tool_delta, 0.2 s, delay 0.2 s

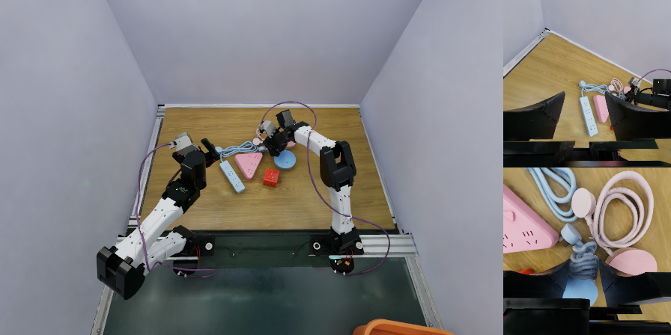R 122 926 622, -46 85 27, 50 -1 86, 58. L -180 711 474, -17 21 96, 90 -36 23, 82. Camera 955, 1 87 49, 100 -1 0

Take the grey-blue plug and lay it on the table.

R521487459502499499460 L508522494477496520500
